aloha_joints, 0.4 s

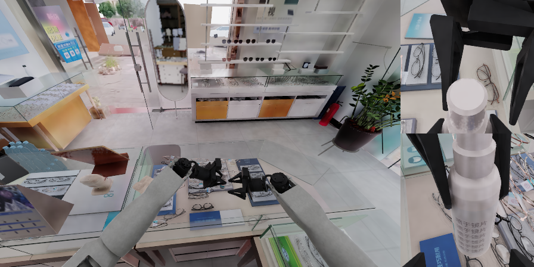R joints -5 -34 20 100 -13 -16 60, 512 -90 92, 17 90 -41, 98 -19 -1, 55. L joints 22 28 -38 -97 11 24 59, 523 -52 127, 2 -88 -47, -100 -2 0, 29. Torso joints -170. Base. Camera 153 60 713, 77 -1 -64, 0 -100 1
[0.386, 0.489, -0.661, -1.698, 0.187, 0.416, 1.025, 0.32, -0.095, -0.588, 0.346, 1.743, -0.220, -0.274, 1.055, 0.61, -0.170, 0.000, 0.000, 0.000]

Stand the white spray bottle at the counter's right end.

[0.386, 0.489, -0.661, -1.698, 0.187, 0.416, 1.025, 0.26, -0.116, -0.558, 0.373, 1.725, -0.198, -0.274, 1.036, 0.62, -0.170, 0.000, 0.000, 0.001]
